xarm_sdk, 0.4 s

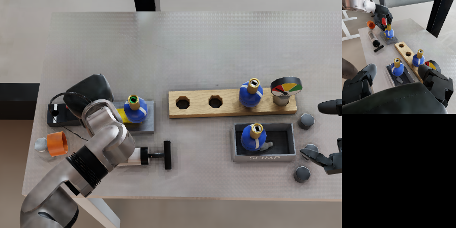R 269 -220 185, 39 82 -41, 90 -43 0, 74, tips -16 38 130, -18 123 127, -47 42 59. L 352 145 71, 5 -21 -98, 94 35 -3, 37, tips 8 62 125, 9 107 133, 45 42 56. Camera 8 -4 865, 39 4 -92, 2 -100 -3
right.set_servo_cartesian([269.1, -219.6, 185.4, 180.0, -65.7, 64.6])
right.set_gripper_position(660)
right.move_thumb(-16.2, 37.6, 129.7)
right.move_index(-18.3, 123.2, 127.4)
right.move_middle(-47.4, 42.1, 59.3)
left.set_servo_cartesian([351.8, 144.9, 70.7, -178.2, 12.6, 111.0])
left.set_gripper_position(328)
left.move_thumb(7.8, 61.5, 125.1)
left.move_index(9.3, 107.2, 132.5)
left.move_middle(45.1, 41.9, 55.6)

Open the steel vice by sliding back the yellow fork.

right.set_servo_cartesian([269.0, -219.7, 185.3, 179.9, -65.7, 64.7])
right.set_gripper_position(698)
right.move_thumb(-16.2, 37.8, 129.8)
right.move_index(-18.1, 122.7, 127.4)
right.move_middle(-47.4, 42.1, 59.2)
left.set_servo_cartesian([356.5, 145.4, 69.7, -179.6, 12.5, 110.6])
left.set_gripper_position(299)
left.move_thumb(8.0, 60.7, 125.2)
left.move_index(9.4, 107.5, 132.5)
left.move_middle(45.1, 41.9, 55.5)
